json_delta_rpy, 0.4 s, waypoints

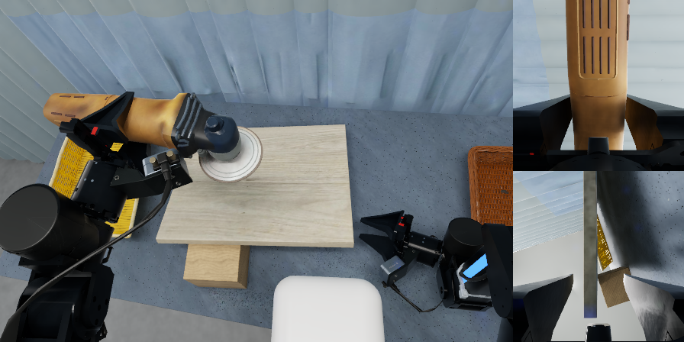R 379 -104 96, 38 92 -13, -31 0 -95, 57. L 404 220 520, 99 -17 0, 0 -1 100, 49. Camera 139 -18 881, 43 18 -88, 6 -98 -17

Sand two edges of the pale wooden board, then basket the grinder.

{"right": {"position": {"x": 17.1, "y": 31.1, "z": 6.0}, "rotation": {"roll": 0.0, "pitch": -0.1, "yaw": -0.1}, "grip": 0.67}, "left": {"position": {"x": 0.5, "y": 1.9, "z": 3.1}, "rotation": {"roll": 0.0, "pitch": -1.1, "yaw": 0.5}, "grip": 0.07}}
